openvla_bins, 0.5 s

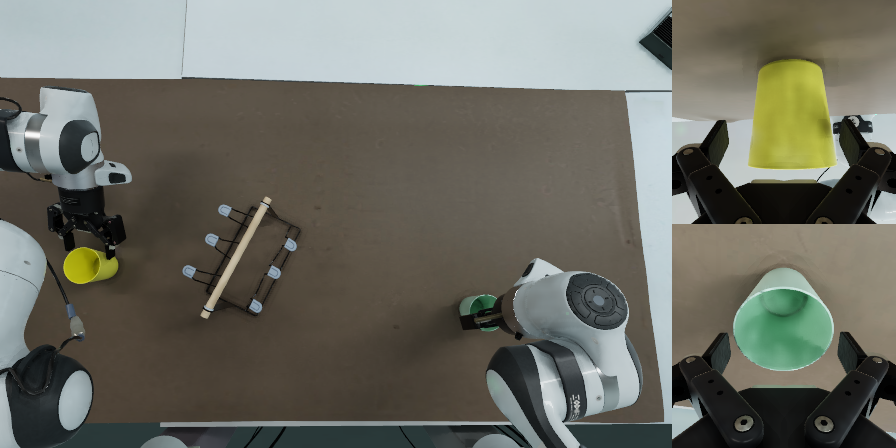R 322 196 769, 1 29 96, 98 -19 5, 88. L -535 66 794, -17 88 44, 98 20 -2, 88. Camera 865, 2 -14 -99

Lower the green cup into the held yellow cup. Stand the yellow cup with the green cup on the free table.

128 130 134 128 128 128 255 126 139 128 127 128 128 255
